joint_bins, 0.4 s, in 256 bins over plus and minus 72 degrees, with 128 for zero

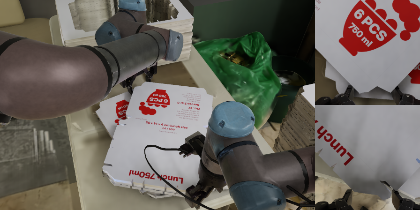R joints 104 -84 134 -143 -89 157, 365 -76 38, 4 2 -100, 60 -80 1, 70. L joints 68 -41 63 -110 -92 -58, 767 127 40, -4 -3 -100, -60 80 0, 69. Camera -6 37 734, 71 2 -71, 3 -100 0

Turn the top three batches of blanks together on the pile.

130 132 124 129 128 127 204 127 126 133 125 128 124 203
